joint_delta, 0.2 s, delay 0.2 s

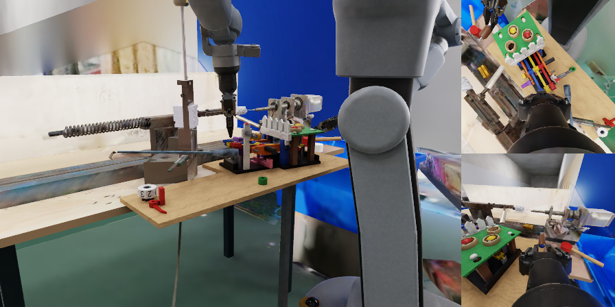R joints -100 39 -15 118 22 22 66, 233 -270 77, 88 -21 -44, -20 -98 6, 25. L joints -23 -56 77 -105 7 8 65, 377 42 112, -1 -11 -99, -42 90 -10, 0. Camera -71 926 307, 44 -86 -25, -89 -45 0

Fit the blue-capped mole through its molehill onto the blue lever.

R449492519505351466523475 L499497498506499498501500
